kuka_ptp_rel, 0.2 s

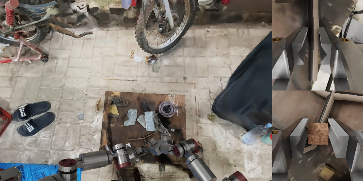R joints 124 -97 -107 -38 25 47 -16, 362 -43 28, 24 40 -88, 63 -76 -17, 27. L joints 48 114 -14 -24 -43 44 -5, 302 3 18, 8 -27 -96, -90 -42 5, 15. Camera 48 2 1450, 43 3 -90, 6 -100 0

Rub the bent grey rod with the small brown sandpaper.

R: PTP_REL {A1 1.15, A2 0.38, A3 -1.80, A4 1.16, A5 1.59, A6 -0.44, A7 0.53}
R: GRIP(22.7)
L: GRIP(0.0)
